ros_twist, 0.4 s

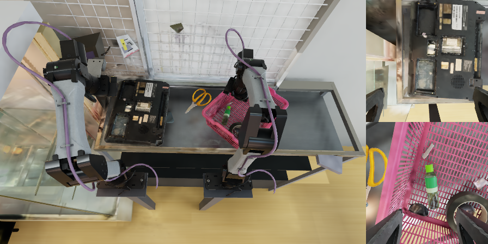R 345 -261 171, 22 -5 -97, -43 -90 -5, 52. L 273 269 301, 46 -2 -89, -1 -100 1, 90. Camera -175 -19 896, 47 -1 -88, 1 -100 2

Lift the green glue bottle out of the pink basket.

right_twist: {linear: {x: -0.028, y: -0.015, z: -0.139}, angular: {x: 0.08, y: 0.07, z: 0.14}}
right_gripper: {position: 0.053}
left_twist: {linear: {x: 0.000, y: 0.000, z: 0.000}, angular: {x: 0.00, y: 0.00, z: 0.00}}
left_gripper: {position: 0.090}
